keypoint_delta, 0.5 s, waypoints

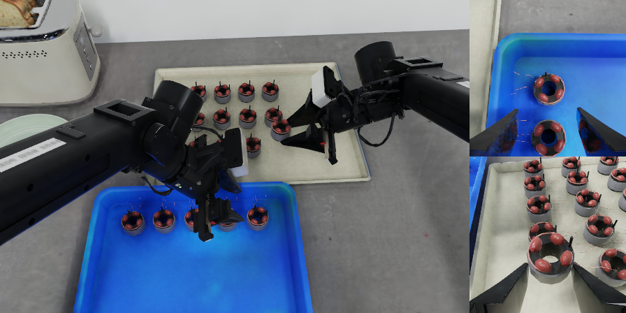R 93 551 449, -84 54 6, 8 2 100, 35. L 1 542 302, 60 80 2, 5 -2 -100, 48. Camera 604, 0 81 59, 100 0 0

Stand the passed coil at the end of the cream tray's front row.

R499541499502500514500499489 L526538500500499503502499494
